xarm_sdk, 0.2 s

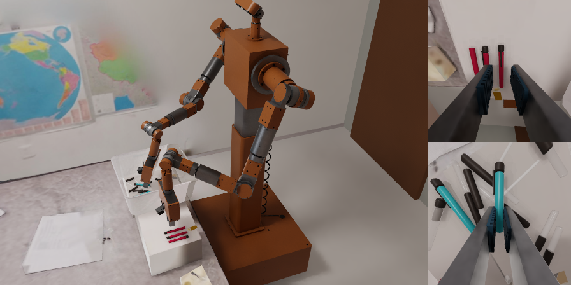R 525 7 150, 25 -8 -97, -44 -90 -4, 8. L 487 321 191, 0 1 -100, 1 -100 -1, 21. Base. Camera 729 1519 1408, -28 -78 -56, -94 34 0
right.set_servo_cartesian([524.6, 7.1, 150.3, -177.6, -14.8, -26.6])
right.set_gripper_position(81)
left.set_servo_cartesian([486.6, 321.0, 190.8, -179.3, 0.1, 0.8])
left.set_gripper_position(205)
base.move(0.0, 0.0, 0.0)

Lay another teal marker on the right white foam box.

right.set_servo_cartesian([524.3, 6.9, 164.0, -177.5, -14.8, -26.8])
right.set_gripper_position(0)
left.set_servo_cartesian([487.2, 322.9, 216.3, -179.2, 0.1, 0.9])
left.set_gripper_position(202)
